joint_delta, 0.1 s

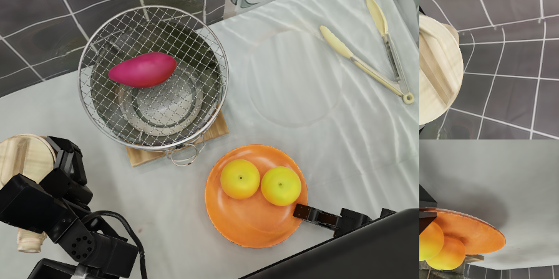R joints 31 -69 58 -126 75 26 -9, 104 -126 44, 54 63 -55, 36 42 83, 5. L joints 34 26 -9 -150 35 27 66, 329 285 225, 80 46 -39, 50 -87 0, 102. Camera 165 44 841, 17 -6 -98, -34 -94 0

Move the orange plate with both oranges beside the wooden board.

R461516509502538431544495 L500500500500500500500468
